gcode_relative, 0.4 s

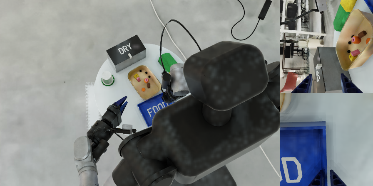R 201 -67 26, 0 0 -100, -2 -100 0, 11. L 274 155 169, 42 -86 -29, -32 16 -94, 39. Camera -32 246 1377, 25 -13 -96, -47 -89 0

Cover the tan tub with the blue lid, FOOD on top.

T1 G91 G1 X-0.8 Y-0.4 Z12.2 A0.0 B0.0 C0.0 S0.0
T2 G91 G1 X0.1 Y0.3 Z0.0 A0.0 B0.0 C0.0 S40.1
